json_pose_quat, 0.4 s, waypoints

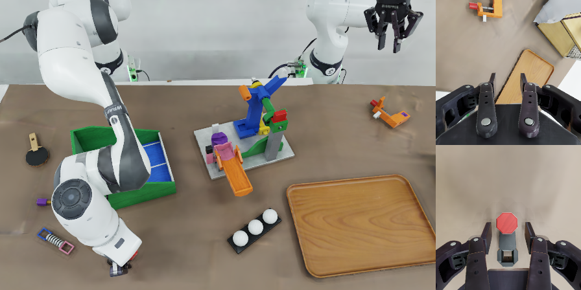R 754 -252 14, -1 7 -100, 99 14 0, 46. L 333 420 341, 31 22 -93, 74 55 38, 38. Camera 1030 -45 896, -58 3 -82, 2 100 2
{"right": {"position": [0.754, -0.252, 0.014], "rotation": [0.028, -0.654, -0.756, -0.025], "gripper": 0.046}, "left": {"position": [0.333, 0.420, 0.341], "rotation": [0.090, 0.442, 0.876, 0.169], "gripper": 0.038}}

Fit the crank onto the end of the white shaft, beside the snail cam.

{"right": {"position": [0.753, -0.253, 0.015], "rotation": [0.027, -0.654, -0.756, -0.027], "gripper": 0.000}}
